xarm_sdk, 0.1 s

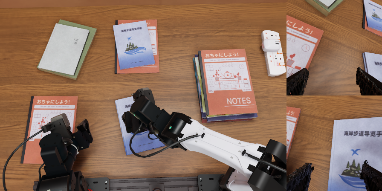R 229 61 100, 36 48 -80, 29 -87 -39, 63. L 202 252 101, 79 -4 -61, 21 -92 33, 63. Camera 32 35 897, 32 -1 -95, -3 -100 0
right.set_servo_cartesian([229.2, 61.2, 99.9, -154.0, -26.9, 6.2])
right.set_gripper_position(600)
left.set_servo_cartesian([201.6, 251.8, 100.8, 151.2, -45.9, 34.3])
left.set_gripper_position(597)

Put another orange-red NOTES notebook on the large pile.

right.set_servo_cartesian([227.8, 80.1, 92.3, -156.5, -25.9, 3.8])
right.set_gripper_position(605)
left.set_servo_cartesian([198.9, 256.5, 89.4, 152.1, -45.9, 20.8])
left.set_gripper_position(604)
